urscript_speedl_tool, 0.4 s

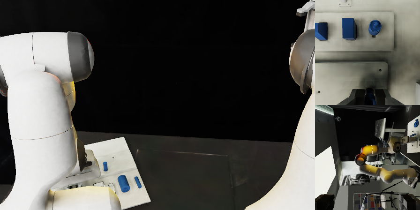R 370 265 775, -92 10 -37, 10 99 4, 78. L -300 845 756, 1 100 -2, 94 0 34, 11. Camera 880, 0 54 84, 100 0 0

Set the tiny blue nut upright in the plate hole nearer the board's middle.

speedl(in_tool([0.000, 0.000, 0.000, 0.00, 0.00, 0.00]), a=5) # right
rq_move(0) # right
speedl(in_tool([0.000, -0.001, -0.012, 0.00, 0.01, 0.01]), a=5) # left
rq_move(140) # left
